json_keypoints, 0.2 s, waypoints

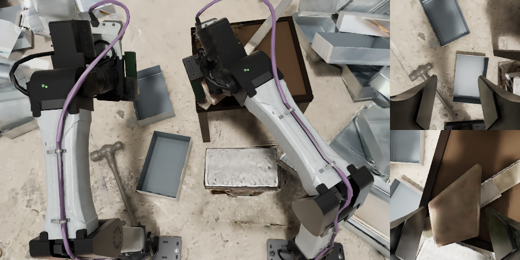R 394 17 278, 62 27 -74, 40 -92 0, 85. L 343 231 338, 65 -7 -75, -10 -100 0, 58. Camera -9 -3 884, 40 10 -91, 4 -99 -10
{"right": {"points": [319.3, -14.8, 366.7, 373.1, 65.5, 278.4, 414.5, -30.7, 278.3]}, "left": {"points": [264.7, 238.8, 428.9, 339.1, 191.7, 338.4, 346.9, 269.6, 338.2]}}

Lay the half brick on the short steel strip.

{"right": {"points": [319.0, -14.2, 366.8, 372.2, 67.0, 278.5, 414.6, -30.7, 278.4]}, "left": {"points": [263.9, 237.9, 427.7, 338.8, 191.7, 337.2, 346.2, 269.6, 337.4]}}
